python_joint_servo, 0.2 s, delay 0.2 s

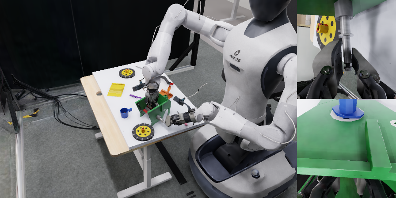R joints 25 -60 -60 -93 148 40 -24, 443 -228 80, 6 1 -100, -95 -30 -6, 6. L joints 62 -74 -11 -94 106 3 -41, 402 -104 53, 69 -53 -50, -66 -16 -74, 11. Camera 880 695 971, -32 -71 -63, -91 41 0
right.servo_j([0.441, -1.048, -1.054, -1.615, 2.583, 0.695, -0.418])
right.gripper.move(0.006)
left.servo_j([1.074, -1.300, -0.194, -1.635, 1.848, 0.053, -0.717])
left.gripper.move(0.011)

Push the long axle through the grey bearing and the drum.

right.servo_j([0.436, -1.047, -1.051, -1.623, 2.586, 0.701, -0.410])
right.gripper.move(0.000)
left.servo_j([1.066, -1.326, -0.195, -1.618, 1.847, 0.050, -0.715])
left.gripper.move(0.000)
